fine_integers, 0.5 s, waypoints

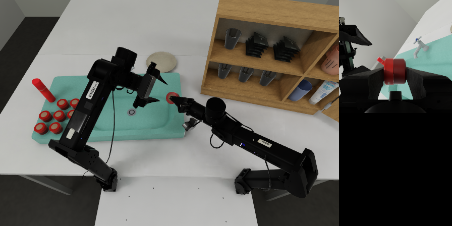R 272 17 230, 56 82 -3, 53 -39 -75, 36. L 267 68 277, 18 -74 -65, 62 -42 66, 68. Camera -193 29 837, 54 1 -84, 1 -100 0
27216,1698,23048,-16976,-1002,-10092,3571,26703,6834,27732,21137,8481,-1458,6750

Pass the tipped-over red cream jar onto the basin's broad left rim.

27218,1719,23797,-16760,-994,-10254,2377,26524,6730,27760,21123,8445,-1597,6796
